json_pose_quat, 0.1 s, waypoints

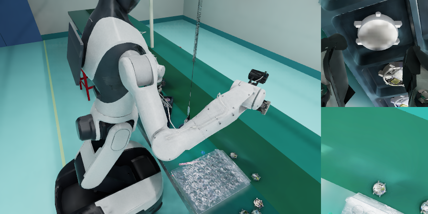R 453 -440 361, 73 32 -60, 40 -92 0, 120. L 271 155 42, 0 0 -100, 60 -80 0, 43. Camera -228 -853 886, 36 69 -62, 88 -47 0
{"right": {"position": [0.453, -0.440, 0.361], "rotation": [0.089, -0.876, -0.183, -0.438], "gripper": 0.120}, "left": {"position": [0.271, 0.155, 0.042], "rotation": [0.001, 0.948, 0.317, -0.003], "gripper": 0.043}}

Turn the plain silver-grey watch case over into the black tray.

{"left": {"position": [0.276, 0.156, 0.028], "rotation": [0.000, 0.951, 0.308, -0.001]}}
